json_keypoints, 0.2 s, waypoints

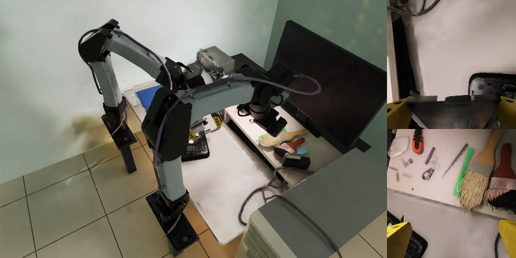R 371 -190 199, 44 19 -88, 19 -97 -12, 94. L 242 -71 109, 17 -60 -78, -87 27 -40, 83. Camera -123 -568 787, 36 58 -73, 84 -53 -1
{"right": {"points": [317.9, -212.9, 304.5, 360.2, -134.6, 206.0, 382.0, -245.4, 192.8]}, "left": {"points": [220.8, 0.3, 203.5, 196.7, -57.1, 88.8, 286.4, -85.2, 129.9]}}

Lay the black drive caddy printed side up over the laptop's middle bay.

{"right": {"points": [306.4, -212.7, 303.8, 327.4, -147.4, 189.9, 360.0, -257.0, 190.4]}, "left": {"points": [194.0, 4.3, 191.6, 165.1, -21.2, 70.2, 246.3, -42.6, 85.4]}}
